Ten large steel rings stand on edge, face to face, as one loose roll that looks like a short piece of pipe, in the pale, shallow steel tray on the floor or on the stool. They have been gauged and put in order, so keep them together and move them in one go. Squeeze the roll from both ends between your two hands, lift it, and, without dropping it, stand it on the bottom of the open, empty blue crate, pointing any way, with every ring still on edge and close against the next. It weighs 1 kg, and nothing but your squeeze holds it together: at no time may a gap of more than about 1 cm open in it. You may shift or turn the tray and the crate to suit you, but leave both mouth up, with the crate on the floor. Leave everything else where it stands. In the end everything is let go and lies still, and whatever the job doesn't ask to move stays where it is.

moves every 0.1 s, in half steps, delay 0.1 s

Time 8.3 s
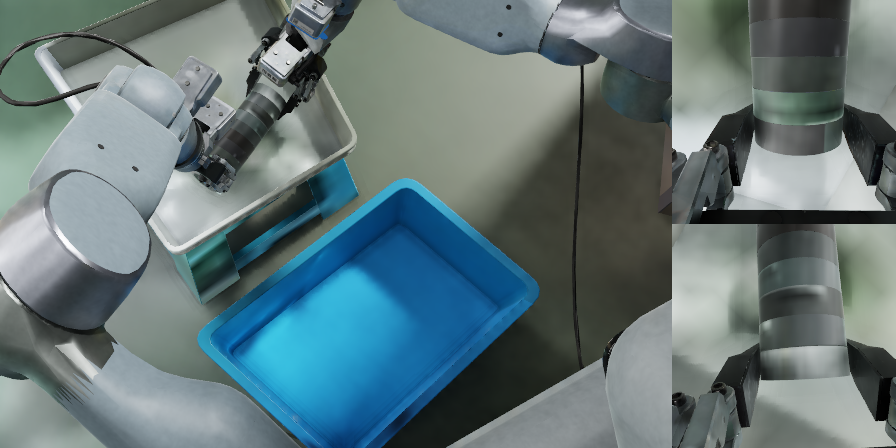C573 R472773379457585469418477552052e582695355 L457773353509599513583500444052e451633281

R476438463495496506490e511470514 L514434516507502499490
R480430454495496506490e516466517 L516428508505502498490
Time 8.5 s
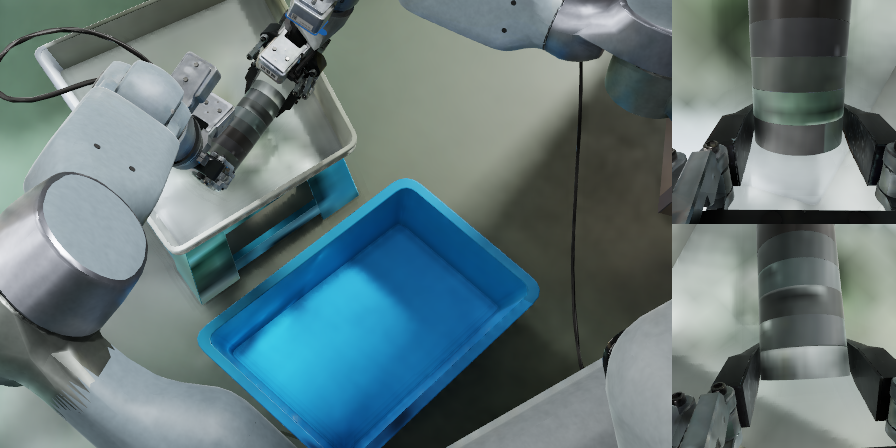C573 R472769378457584468418478553052e584693356 L457769353508599513583501444052e451630279

R481428448497494505490 L516424499506502496490
R485426430497492505490 L520424483506502496490
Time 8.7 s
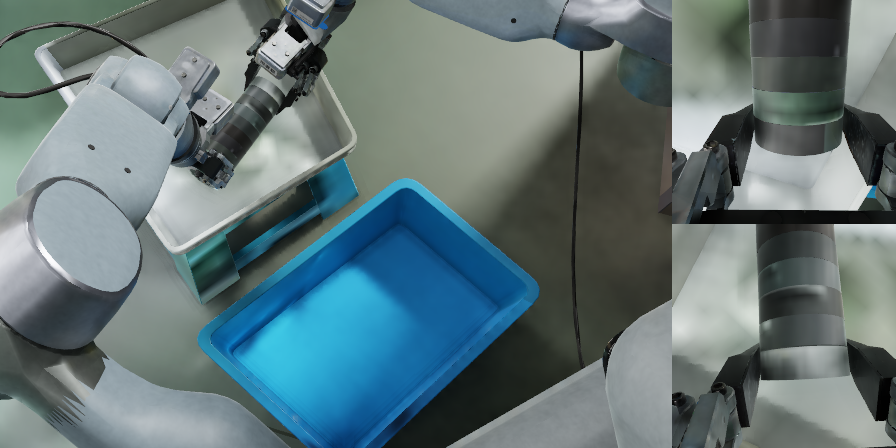C573 R473764376457584468418478553052e586690358 L457764351508599513583501444052e451626276

R488428420497492505490 L521424470506502496490e516430454
R493434410496492504490 L525430459505502498490e519428452
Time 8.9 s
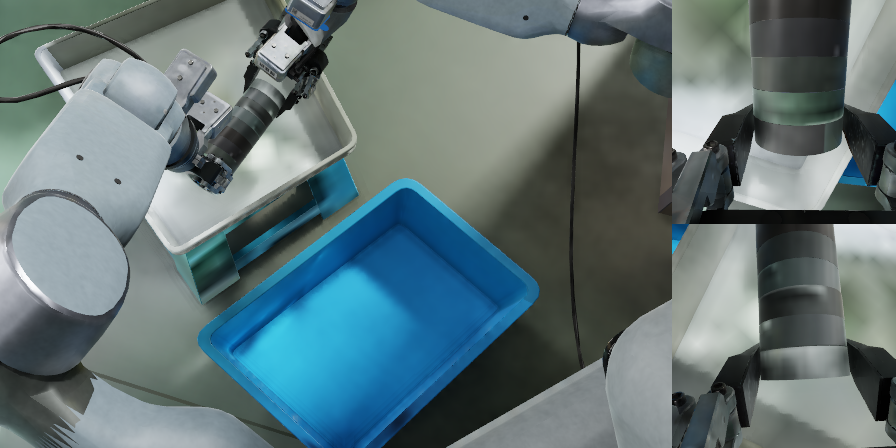C573 R473760374457585468418478553052e588689359 L457760348509599513583500444052e451623273

R497440403494494504490 L526436452
R505452395495492502490e531484509 L532450444504502496490
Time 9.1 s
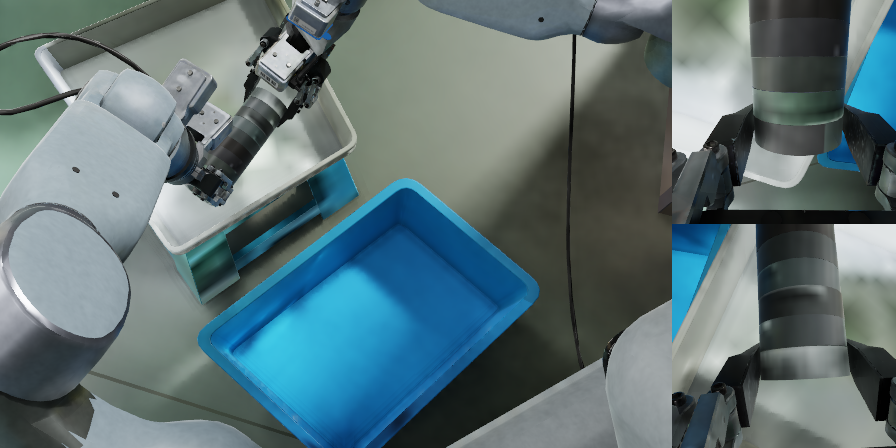C573 R474754366457585468418479553052e593688360 L459754341509599513583500444052e452615268

R508460393495492502490e530484508 L536460440504500493490
R514476391496492500490 L540474437504500493490e507462450
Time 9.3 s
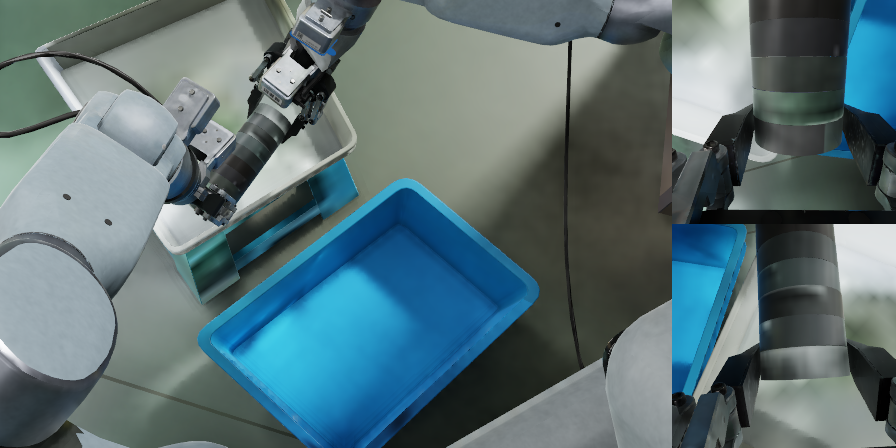C573 R476752361458585467418480553052e596687360 L460751335509599513583500445052e452612263

R518488391494492499490 L543486436502500492490e508466457
R521502394492490498490 L545502440501500494490
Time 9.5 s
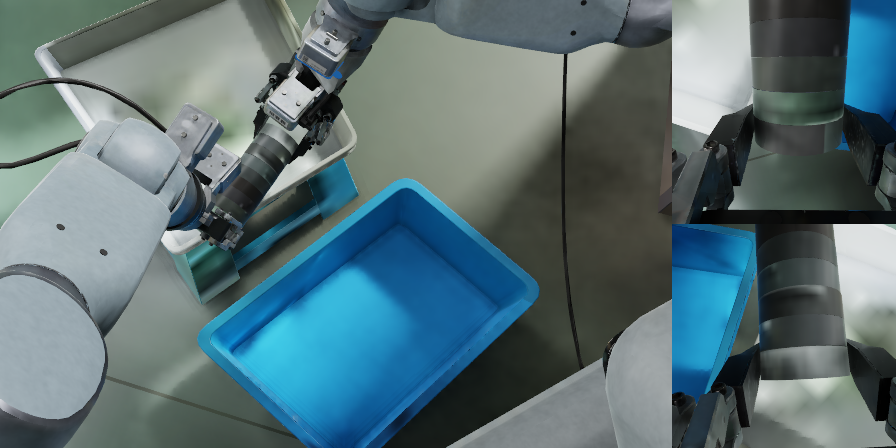C573 R479751351460585467417481553052e600686361 L463750325511599512584497445052e452608257

R525514399492490498490 L547512445502498492490
R526524408492492498490 L549522455502500492490
